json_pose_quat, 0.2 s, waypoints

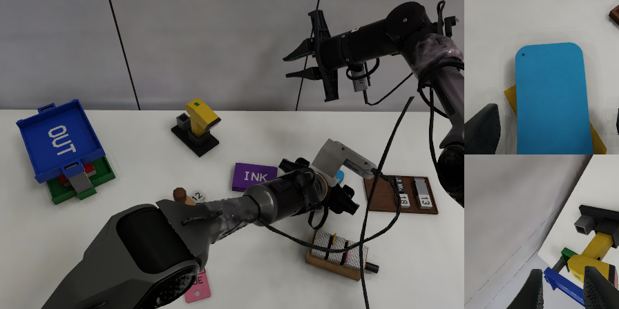R 571 -111 200, 36 70 -62, -74 -19 -65, 24. L 404 -179 33, 52 -42 -75, -65 -76 -2, 73. Camera -2 20 688, 59 -1 -80, -2 -100 0
{"right": {"position": [0.571, -0.111, 0.200], "rotation": [0.435, -0.771, 0.465, 0.027], "gripper": 0.024}, "left": {"position": [0.404, -0.179, 0.033], "rotation": [0.113, 0.875, -0.328, 0.337], "gripper": 0.073}}

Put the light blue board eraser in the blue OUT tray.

{"right": {"gripper": 0.025}, "left": {"position": [0.408, -0.175, 0.021], "rotation": [0.107, 0.880, -0.324, 0.329], "gripper": 0.074}}
